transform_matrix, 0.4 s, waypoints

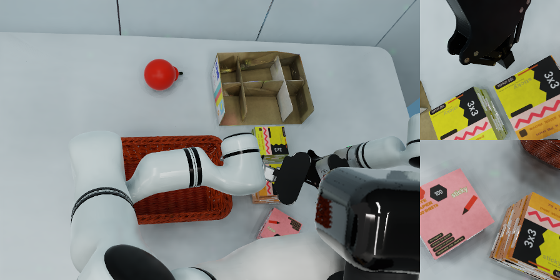R 270 -163 82, 15 32 -94, 90 35 26, 0. L 271 -52 85, 22 -32 -92, -85 40 -34, 0. Camera 3 205 928, 39 -17 -91, -9 -98 15
right matrix: -0.410 0.900 0.152 0.270 0.882 0.348 0.316 -0.163 0.231 0.263 -0.937 0.082; gripper: 0.000
left matrix: -0.473 -0.854 0.216 0.271 -0.861 0.397 -0.317 -0.052 0.185 -0.336 -0.923 0.085; gripper: 0.000

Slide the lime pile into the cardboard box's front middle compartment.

right matrix: -0.873 0.419 0.250 0.299 0.480 0.831 0.282 -0.166 -0.090 0.366 -0.926 0.091
left matrix: -0.891 -0.347 0.293 0.300 -0.429 0.853 -0.296 -0.053 -0.147 -0.389 -0.909 0.092
